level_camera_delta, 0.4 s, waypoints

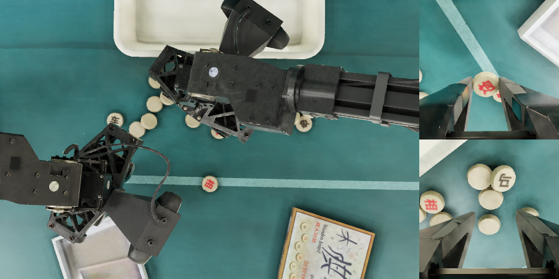R -9 824 95, -1 100 0, 82 1 -58, 36. L -144 822 -12, 6 100 0, -52 3 -85, 21. Camera 863, -1 100 5, 100 1 0

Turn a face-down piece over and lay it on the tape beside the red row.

R499499504501502500500 L498522499500501505489
